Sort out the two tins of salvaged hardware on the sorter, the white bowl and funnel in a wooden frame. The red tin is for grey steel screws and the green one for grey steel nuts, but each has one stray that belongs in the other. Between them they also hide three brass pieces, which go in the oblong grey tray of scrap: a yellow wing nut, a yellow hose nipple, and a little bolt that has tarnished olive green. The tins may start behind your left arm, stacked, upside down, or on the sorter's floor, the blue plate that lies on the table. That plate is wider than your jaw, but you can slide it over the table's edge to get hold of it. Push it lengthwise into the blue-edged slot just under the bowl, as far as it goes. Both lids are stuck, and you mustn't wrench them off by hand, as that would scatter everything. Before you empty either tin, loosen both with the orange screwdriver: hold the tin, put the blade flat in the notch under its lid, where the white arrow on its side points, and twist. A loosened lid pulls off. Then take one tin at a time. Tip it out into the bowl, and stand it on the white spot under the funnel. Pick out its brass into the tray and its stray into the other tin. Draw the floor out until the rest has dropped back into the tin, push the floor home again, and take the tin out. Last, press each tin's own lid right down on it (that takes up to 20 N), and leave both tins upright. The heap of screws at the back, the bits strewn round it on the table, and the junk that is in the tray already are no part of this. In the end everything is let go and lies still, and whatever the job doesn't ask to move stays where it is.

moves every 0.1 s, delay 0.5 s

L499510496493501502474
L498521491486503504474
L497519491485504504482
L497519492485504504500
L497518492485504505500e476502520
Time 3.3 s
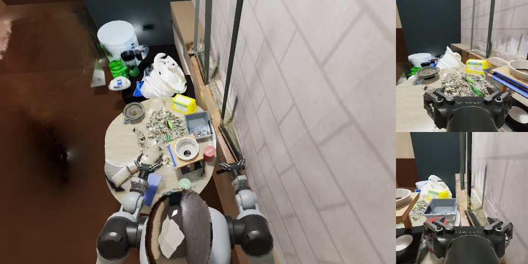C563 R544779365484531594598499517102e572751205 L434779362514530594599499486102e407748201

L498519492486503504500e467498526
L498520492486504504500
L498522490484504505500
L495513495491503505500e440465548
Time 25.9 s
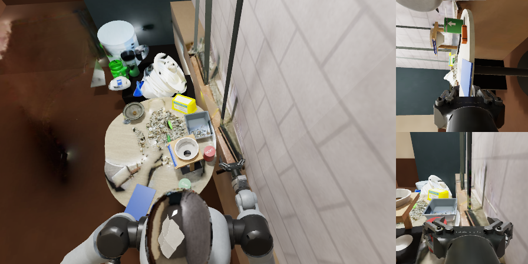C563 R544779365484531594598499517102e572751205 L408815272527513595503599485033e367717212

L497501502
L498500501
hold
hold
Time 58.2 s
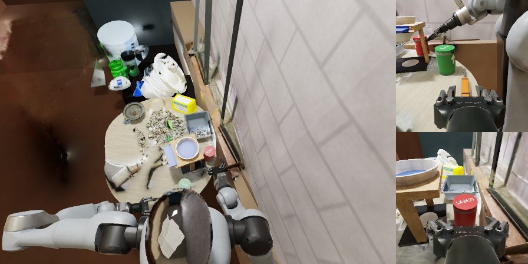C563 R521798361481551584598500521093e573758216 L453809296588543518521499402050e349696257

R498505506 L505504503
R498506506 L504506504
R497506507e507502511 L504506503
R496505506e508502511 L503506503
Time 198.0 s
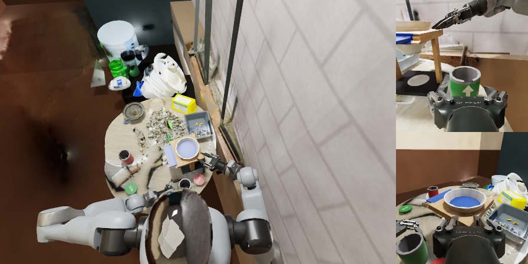C563 R501775356423539551555499583037e577764232 L485808321586535538542498409091e356722263

R500507498 L500499502501500500460
R501507498
R501507498
R500507498
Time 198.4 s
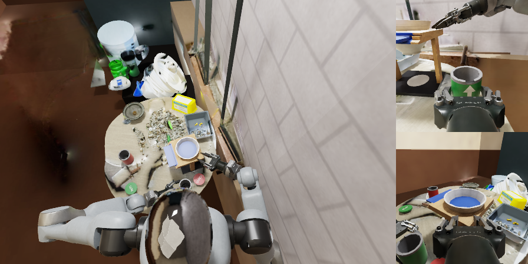C563 R501775356423539551555499583037e577764232 L486808322586535538542498409071e357723263

R500507498 L500499502
R501507498
R501507498
R500507498
R500507498
R501507498
R501507498
R500507498
R500507498
R501507498
R501507498 L500476501503502501490
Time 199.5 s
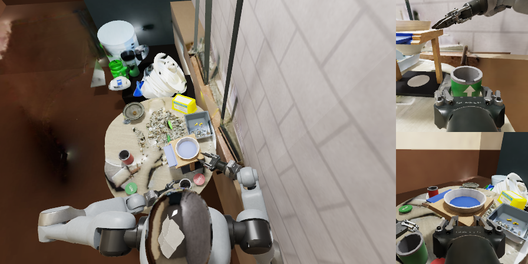C563 R501775356423539551555499583037e577764232 L486808322586535539541499409071e356721263

R500507498 L500452502506504503490
R500507498 L503437505511506505490
R501507498 L507436503513509506490
R501507498 L507437503514510507490
R500507498 L506437504515510507490
R500507498 L506439503515509507490
R501507498 L505442504515509508490
R501507498 L505451508515509508490
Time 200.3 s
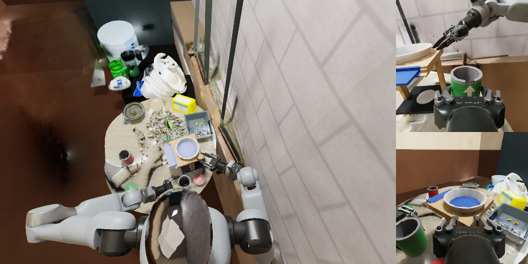C563 R501775356423539551555499583037e577764232 L484794324585537538537509407071e353712263

R500507498 L504459513515509508490
R500507498 L502473519515508508490
R501507498 L501482525516507508490
R501507498 L502493530516506508490
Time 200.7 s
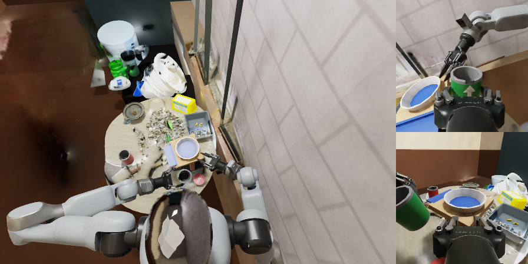C563 R501775356423539551555499583037e577764232 L485767327585540534520535409071e349697262

R500507498 L501500536516505508490
R500507498 L500503537516504508490e508531515
R501507498 L499503538516504508490e509530514
R501507498 L500504536515505508490
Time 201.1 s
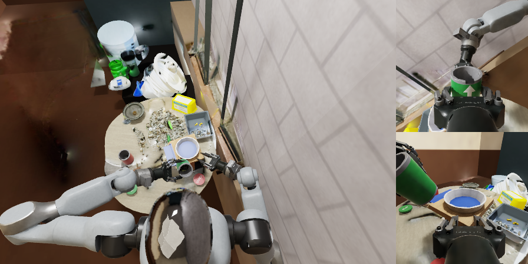C563 R501775356423539551555499583037e577764232 L487753334584544532502556417071e349694262

R500507498 L500504537516505508490
R500507498 L500503537516505508490
R501507498 L500504536515505508490
R501507498 L500504536515505508490
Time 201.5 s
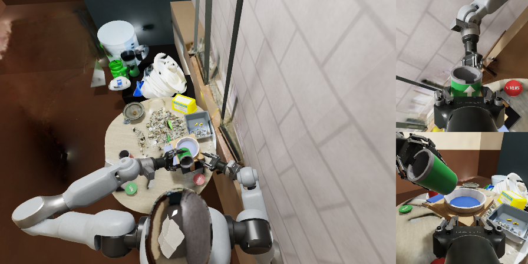C563 R501775356423539551555499583037e577764232 L487752347581547536487574434071e351704269

R500507498 L499505536515505508490
R500507498 L499504536515505508490
R501507498 L500504536515505508490
R501507498 L500503522509502504490e508511509
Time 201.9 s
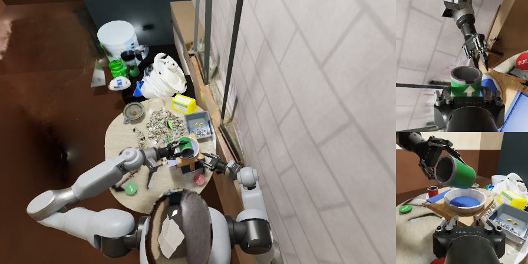C563 R501775356423539551555499583037e577764232 L487753360578548540473584453071e355713275

R500507498 L500504512508502504490e505508503
R500507498 L502505509511505506490
R501507498 L504504505511506506490
R501507498 L503505500511506506490
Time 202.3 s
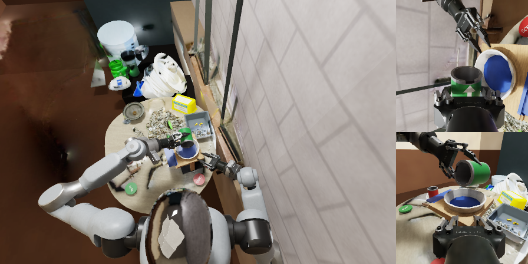C563 R501775356423539551555499583037e577764232 L487754377575548545457588479071e359719284

R500507498 L505505496511507505490
R500507498 L505505494511507505490
R501507498 L504506494510507506490
R501507498 L505506494510507506490
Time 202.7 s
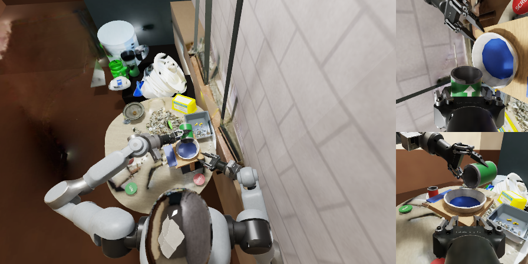C563 R501775356423539551555499583037e577764232 L488756382574547548448585496071e362722286

R500507498 L505504495512506504490
R500507498 L505503494512506503490
R501507498 L503504492512505503490
R501507498 L502502493513505502490
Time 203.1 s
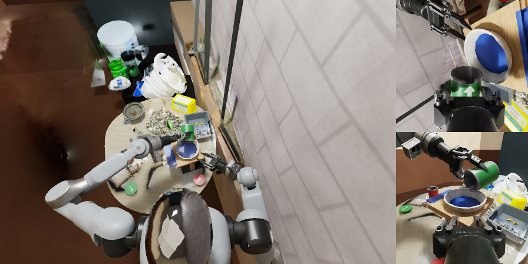C563 R501775356423539551555499583037e577764232 L489758381575546548441579516071e362722286

R500507498 L503502491512506501490
R500507498 L502503492512505501490
R501507498 L500503494513504500490
R501507498 L500502493513504499490
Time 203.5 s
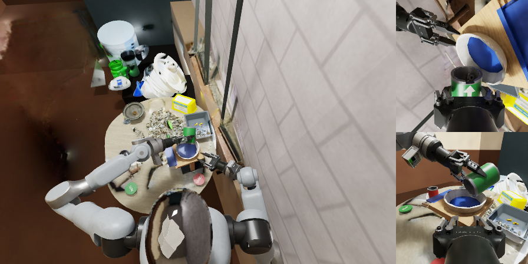C563 R501775356423539551555499583037e577764232 L491759380576544549438571533071e362722286

R501507498 L498501494512503498490
R500507498 L497500494512502497490
R500507498 L497502496507501498490e499505491
R501507498 L498503498e500505494
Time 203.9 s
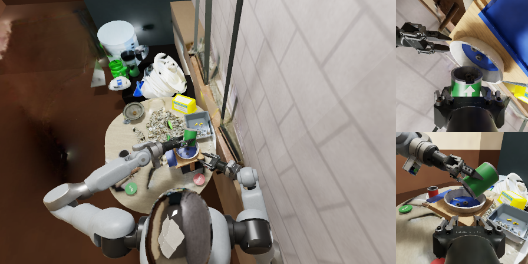C563 R501775356423539551555499583037e577764232 L492760377578536550439561551071e361722283

R501507498 L499499502
R500507498
R500507498
R501507498
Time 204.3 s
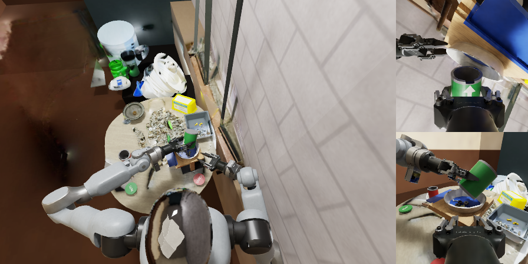C563 R501775356423539551555499583037e577764232 L492759374582524552444550566071e360722280

R501507498
R501507498
R500507498
R500507498
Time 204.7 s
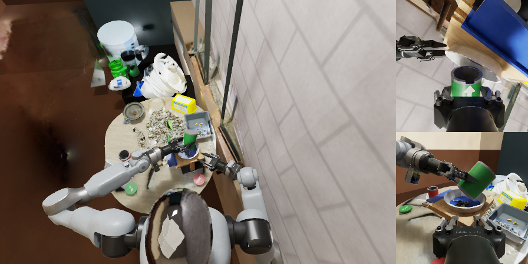C563 R501775356423539551555499583037e577764232 L492759374582523552444549566071e360723278

R501507498
R501507498
R500507498
R500507498 L498493499493498497490
R501507498 L497485498485495495490
R501507498 L492486494484495497490
R500507498 L488489490484495498490
R500507498 L484495490483494500490
R501507498 L485494488483495500490
R501507498 L485493488484495500490
R500507498 L484494490484495500490
R500507498 L485495489483495500490
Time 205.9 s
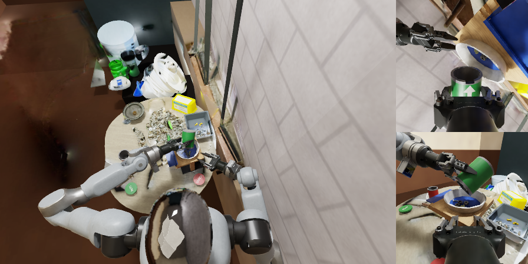C563 R501775356423539551555499583037e577764232 L490756374580528553444564553071e358720277

R501507498 L484495490483495501490
R501507498 L483496489484495499490
R500507498 L482497490485494498490
R500507498 L480502490486494497490
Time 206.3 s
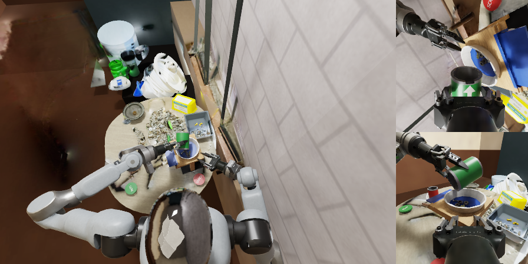C563 R501775356423539551555499583037e577764232 L482755369575542550441577525071e354712274

R501507498 L480502489487494495490
R501507498 L477507489486492494490
R501507498 L476509489487491493490
R500507498 L474512489488491491490
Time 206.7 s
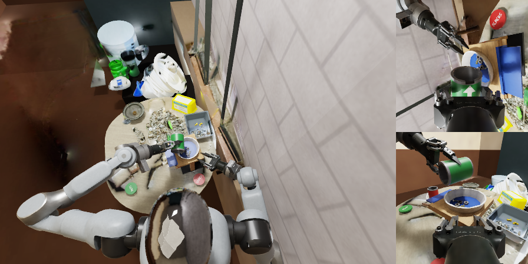C563 R501775356423539551555499583037e577764232 L475754365572553545442581498071e352705271

R500507498 L473515488489490490490
R501507498 L472518488489490490490
R501507498 L473518487489490489490
R501507498 L474518489488490489490
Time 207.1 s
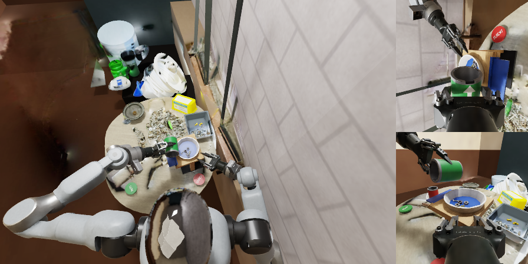C563 R501775356423539551555499583037e577764232 L467755361573554541452584476071e349696264

R500507498 L476519489488491490490
R500507498 L480518492488492490490
R501507498 L483520492486493490490
R501507498 L488520495486495490490
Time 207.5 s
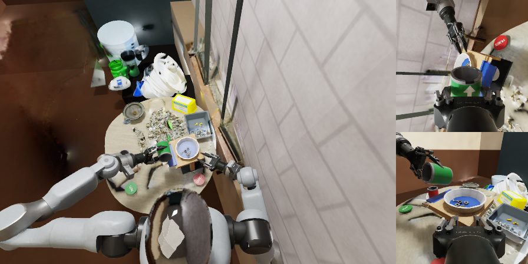C563 R501775356423539551555499583037e577764232 L457760356576548545471586457071e348684257

R500507498 L491521496486496490490
R500507498 L495522498485497490490
R501507498 L497524499484498491490
R501507498 L499523501484498491490
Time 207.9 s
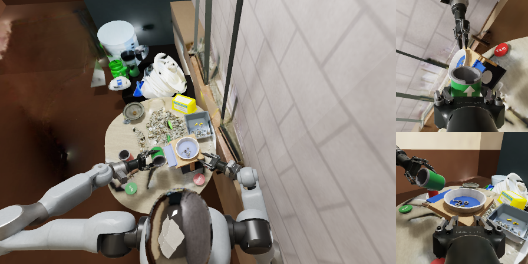C563 R501775356423539551555499583037e577764232 L448767352577543547492579440071e349680256

R500507498 L499523502484498491490
R500507498 L500523501484498491490
R501507498 L500523501484498491490
R501507498 L502523503484497491490e506533504
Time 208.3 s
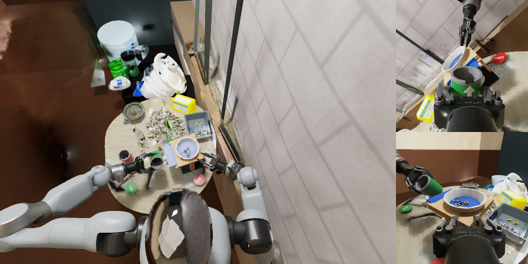C563 R501775356423539551555499583037e577764232 L446775351581540542508565424071e348686258

R501507498 L503524504485496492490e507533503
R500507498 L503523503486495494490
R500507498 L502519503487496496490
R501507498 L503515501490497496490
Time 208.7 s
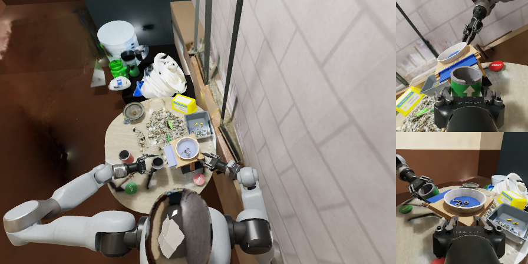C563 R501775356423539551555499583037e577764232 L447785351586537535518542411071e349697262

R501507498 L502508501495498498490
R500507498 L502507500496499499490
R500507498 L503506500495498498490
R501507498 L503507501495498498490
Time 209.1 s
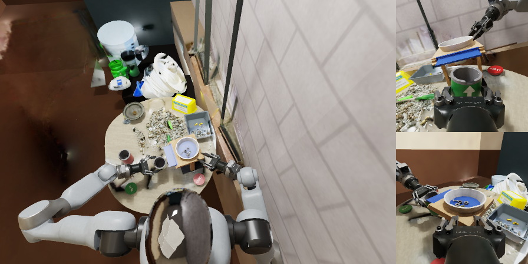C563 R501775356423539551555499583037e577764232 L449794352588534533527519406071e352709264

R501507498 L502507500495499498490
R501507498 L502506500495499498490
R500507498 L502506500496499499490
R500507498 L502505500497499499490
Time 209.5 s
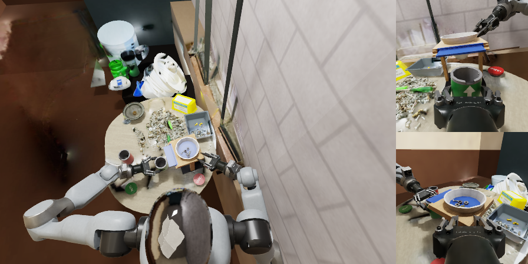C563 R501775356423539551555499583037e577764232 L450798353588534533531509406071e353713265

R501507498 L502502500e502506497
R501507498 Le501504497
R501507498
R500507498
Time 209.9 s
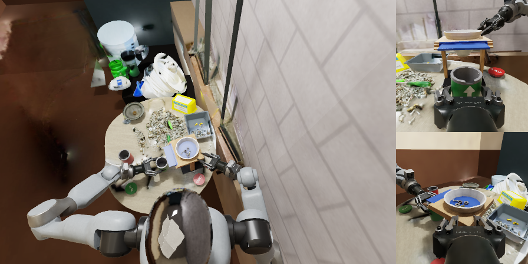C563 R501775356423539551555499583037e577764232 L451801353588534532534501406071e354716266

R500507498
R501507498
R501507498
R501507498
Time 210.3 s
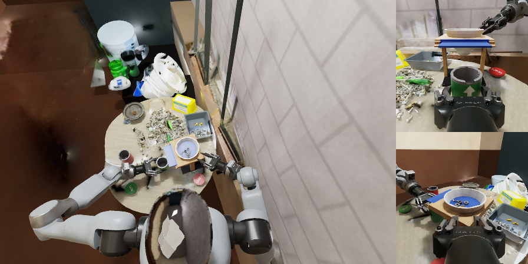C563 R501775356423539551555499583037e577764232 L452802353588534532535499406071e355718265

R501507498
R501507498
R500507498
R501507498
R501507498
R500507498 L512501505
R500507498 L523502510
R501507498 L530501512
R501507498 L530501511
R501507498 L531500511
R500507498 L531500510
R500507498 L531499510
R501507498 L531499509
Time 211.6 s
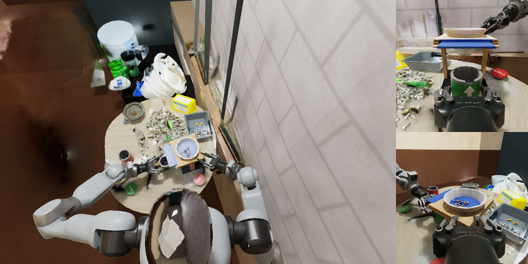C563 R501775356423539551555499583037e577764232 L456803355588535532535499406071e356720267

R501507498 L532499509
R500507498 L532498509
R500507498 L531498509e516520507
R501507498 L529500509e517520506
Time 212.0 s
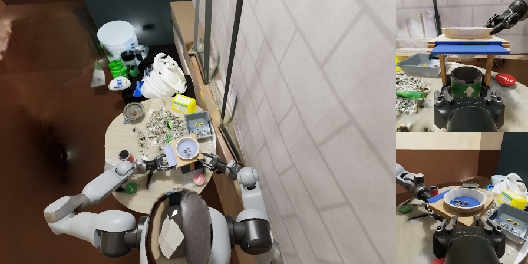C563 R501775356423539551555499583037e577764232 L469804361588535532535499406071e361728271

R501507498 L522502508
R501507498 L514505506
R501507498 L505504504500499500518
R500507498 L502502501499499500518
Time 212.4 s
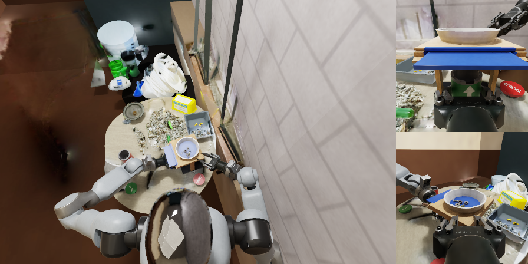C563 R501775356423539551555499583037e577764232 L481804365588535532534499406071e366735276

R501507498 L500501500499500500515
R501507498
R500507498
R501507498
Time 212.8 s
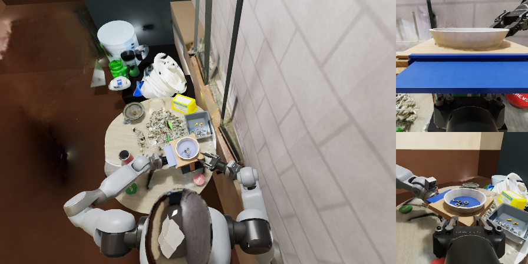C563 R501775356423539551555499583037e577764232 L489804368588534532534499406072e371741278

R501507498
R500507498 L487499495
R501507498 L474497491
R501507498 L467497489
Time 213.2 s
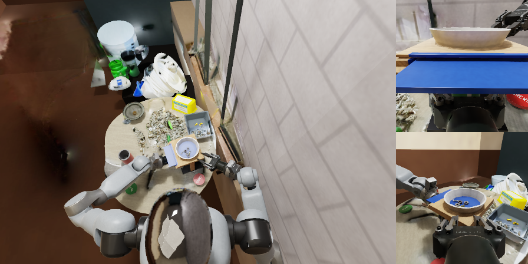C563 R501775356423539551555499583037e577764232 L489805368588534532535498406088e371740278

R500507498 L470495487
R501507498 L471492487500500501500
R501507498 L471490488500500502500
R500507498 L473486487500500503500
R500507498 L474485487499499503500
R501507498 L475484487499499503500
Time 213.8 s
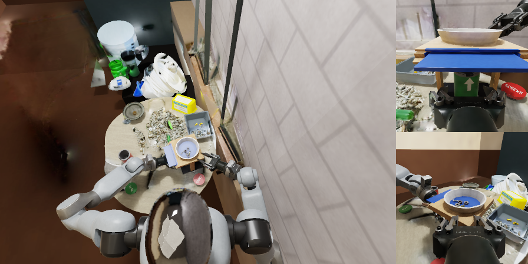C563 R501775356423539551555499583037e577764232 L479803365588534532535498406088e366735274

R501507498 L476485487499500504500
R501507498 L480483489498500506460
R500507498 L483481490497500508460
R501507498 L488477492496500510460
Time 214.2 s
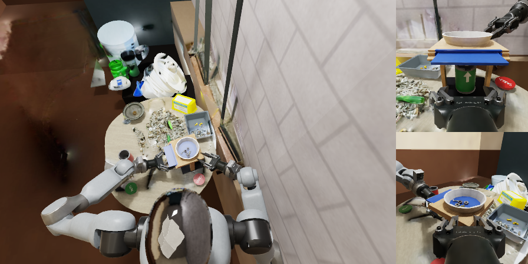C563 R501775356423539551555499583037e577764232 L467799360587537533536499407088e359725269

R501507498 L492475495496499512468
R500507498 L497471496496500514480
R501507498 L500471495494500516491
R501507498 L503469497495500516500
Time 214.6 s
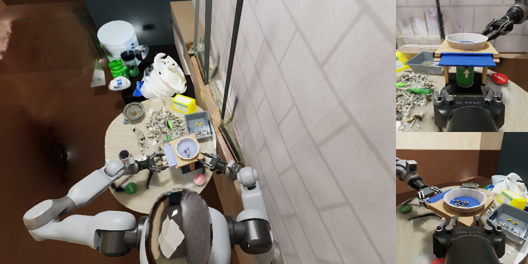C563 R501775356423539551555499583037e577764232 L456793355583545533537499407067e353712264

R500507498 L504469497495500515500
R501507498 L507471498495499514500
R501507498 L510474499497499511500
R500507498 L509485498497500507500
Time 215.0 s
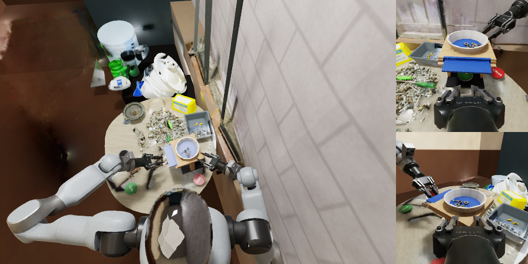C563 R501775356423539551555499583037e577764232 L451785354571563529540498408027e350701263

R501507498 L506488499495495511500e509414545
R501507498 L508483501494492514500e524385558
R500507498 L511481502493488517500e536376565
R501507498 L504481506493483521500e548369564
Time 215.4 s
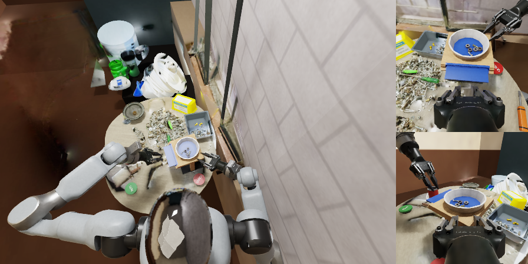C563 R501775356423539551555499583037e577764232 L452773354556579524542498409026e350700268

R501507498 L495484510494480523500e555376555
R500507498 L488488512497480522500e555396540
R501507498 L492492510499485517500e548425526
R501507498 L498496504500494508500e530460512
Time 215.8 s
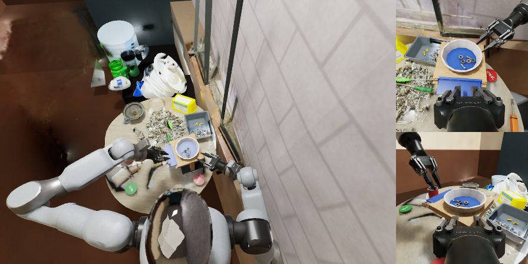C563 R501775356423539551555499583037e577764232 L464768352556580520540494409026e353686282

R500507498 L504498501499497503500
R501507498 L507498500498496502500
R501507498 L509496503500497502500e526475507
R500507498 L508496503e528471504
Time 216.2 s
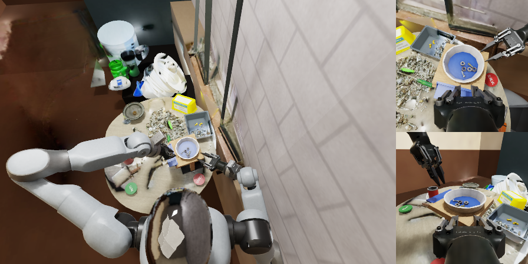C563 R501775356423539551555499583037e577764232 L469762354536591522558496419026e367656301

R501507498 L505497502500498502500
R501507498 L504499502499497502500
R500507498 L505498502500498502500e524479502
R501507498 L506497502500498501500e527475499
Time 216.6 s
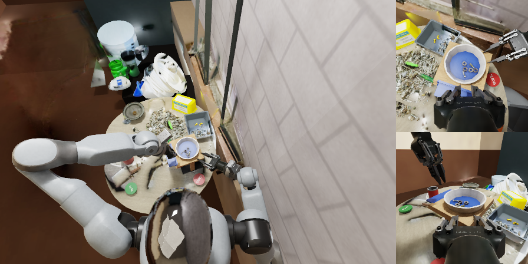C563 R501775356423539551555499583037e577764232 L471761355530593522563498423026e377644306

R501507498 L501499502
R501507498 L498501502
R501507498
R500507498
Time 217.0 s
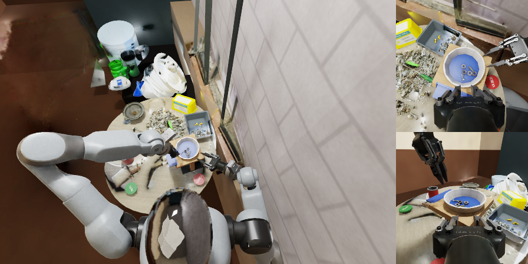C563 R501775356423539551555499583037e577764232 L474760355527594522566499425026e386636307

R501507498
R501507498
R500507498
R501507498
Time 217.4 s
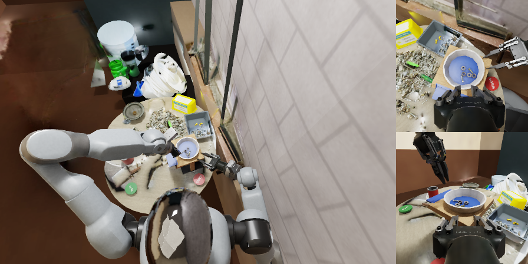C563 R501775356423539551555499583037e577764232 L475759356526594522567499426026e393630308

R501507498
R500507498
R501507498
R501507498
R500507498
R501507498 L507502502499492501490
R501507498 L514504505499484501490
R500507498 L518504506499483501493
R501507498 L517505505499482501500e532496515
R501507498 L516504506499483502500
R500507498 L513504504499487502500
R501507498 L511503505500490501500e485537525
R501507498 L506502502500494500500e472542523
R500507498 L508502499498495498500
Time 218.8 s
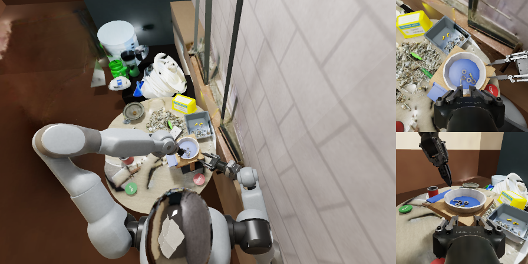C563 R501775356423539551555499583037e577764232 L480761358519595526583498444016e401629313

R501507498 L509500501499494500500
R501507498 L508502501499492500500e481558522
R500507498 L510502501499492499500
R501507498 L510501501499493499500
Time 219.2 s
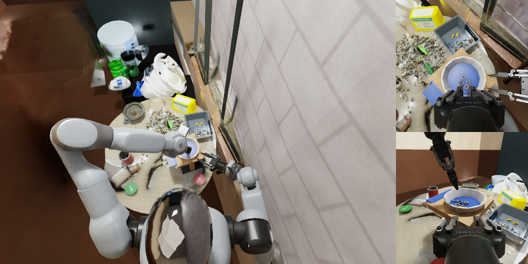C563 R501775356423539551555499583037e577764232 L484762360512595529591501459016e406633319

R501507498 L506500501499496499500
R500507498 L503500500
R501507498 Le497508501
R501507498 Le498508501
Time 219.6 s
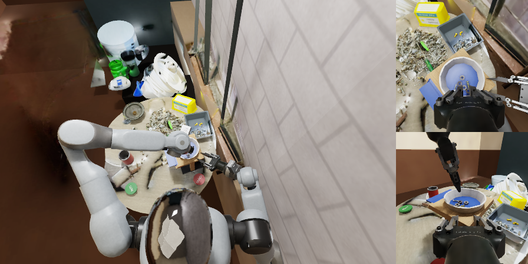C563 R501775356423539551555499583037e577764232 L486763360509596528595501468016e397653327

R500507498
R501507498
R501507498
R500507498
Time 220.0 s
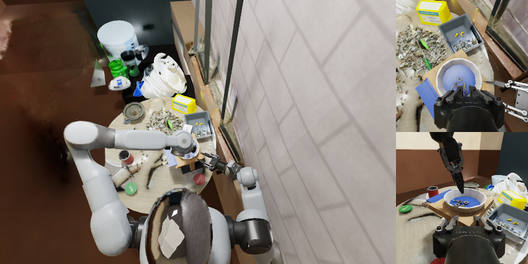C563 R501775356423539551555499583037e577764232 L489764361508596528597499474016e397663331

R501507498
R501507498
R500507498
R501507498
R501507498
R500507498
R501507498 L500511503
R501507498 L500522505
R501507498 L500526503e500528506
R501507498 L501523502e500530506
R501507498 L501519500
R501507498 L501515501
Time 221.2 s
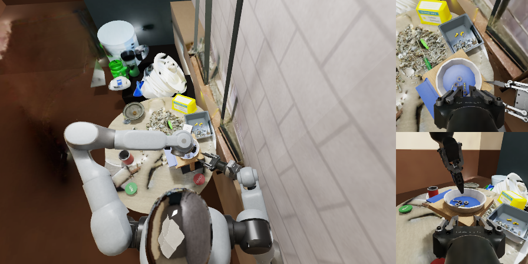C563 R501775356423539551555499583037e577764232 L489764361508596528597499474016e396665331

R501507498 L501510500500499500484
R501507498 L501505500500500500484e499513501
R501507498 L501501500500500500493e498511500
R501507498 L500501499499500500493
